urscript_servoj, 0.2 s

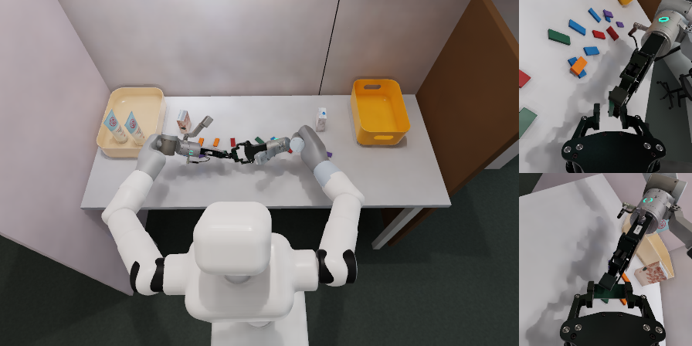R joints 62 20 -74 -46 17 -49 45, 528 29 93, 2 95 -32, 63 24 74, 43. L joints -61 36 70 -58 -70 45 -55, 530 54 86, 5 -91 -42, -66 -35 67, 27. Camera -193 -46 1184, 50 -1 -87, -3 -100 -1
servoj([1.0750, 0.3472, -1.2984, -0.8024, 0.2958, -0.8569, 0.7850]) # right
rq_move(98) # right
servoj([-1.0688, 0.6248, 1.2169, -1.0044, -1.2217, 0.7816, -0.9656]) # left
rq_move(155) # left

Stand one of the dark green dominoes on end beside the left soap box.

servoj([1.0747, 0.3499, -1.2985, -0.8047, 0.2917, -0.8561, 0.7867]) # right
rq_move(255) # right
servoj([-1.0697, 0.6210, 1.2187, -1.0035, -1.2225, 0.7796, -0.9668]) # left
rq_move(158) # left
